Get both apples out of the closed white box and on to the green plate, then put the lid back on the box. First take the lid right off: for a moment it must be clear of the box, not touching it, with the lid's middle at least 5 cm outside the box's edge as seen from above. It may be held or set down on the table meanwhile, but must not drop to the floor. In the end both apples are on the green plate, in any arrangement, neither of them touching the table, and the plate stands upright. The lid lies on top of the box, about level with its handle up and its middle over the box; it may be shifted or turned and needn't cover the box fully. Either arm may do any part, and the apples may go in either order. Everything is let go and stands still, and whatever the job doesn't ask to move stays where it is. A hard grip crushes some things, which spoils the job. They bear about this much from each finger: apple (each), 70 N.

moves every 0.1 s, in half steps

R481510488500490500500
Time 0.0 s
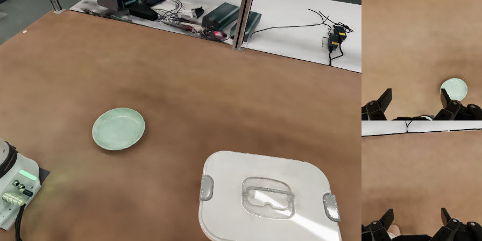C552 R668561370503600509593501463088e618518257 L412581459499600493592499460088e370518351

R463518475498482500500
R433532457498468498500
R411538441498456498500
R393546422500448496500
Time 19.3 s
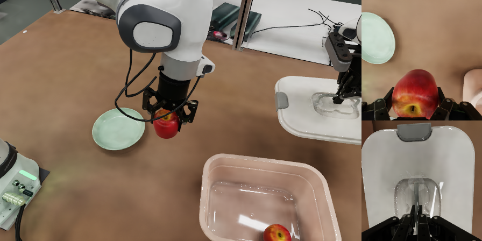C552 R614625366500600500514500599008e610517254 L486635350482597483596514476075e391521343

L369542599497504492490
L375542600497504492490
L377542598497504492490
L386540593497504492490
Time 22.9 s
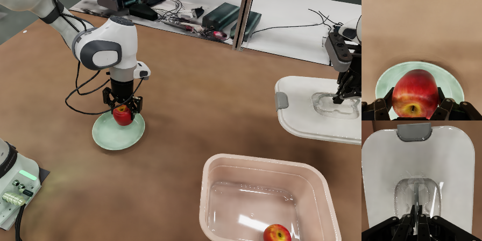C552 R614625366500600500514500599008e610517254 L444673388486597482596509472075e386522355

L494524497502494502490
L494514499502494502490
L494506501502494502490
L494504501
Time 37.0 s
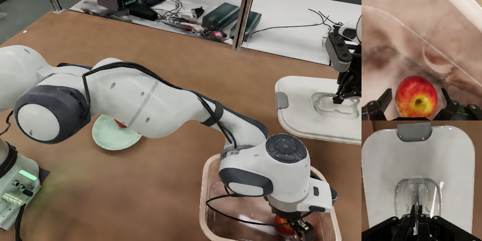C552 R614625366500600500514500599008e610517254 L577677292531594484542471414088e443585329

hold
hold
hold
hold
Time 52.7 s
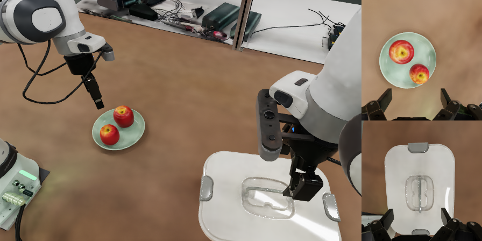C552 R553612302499600500514500599088e619522205 L433642376515595473547469417088e359517312

done
